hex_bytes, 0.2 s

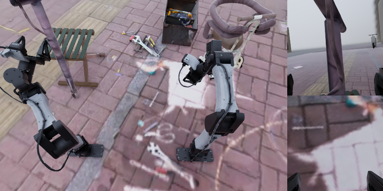R 231 678 525, -40 84 36, 51 -12 85, 75. L -467 467 541, 17 -39 90, 99 9 -14, 94. Camera 963, 0 86 51, 100 1 0

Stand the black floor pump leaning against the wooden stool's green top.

8008008008008008003BC7F87FA7FD8067FC7FB09B
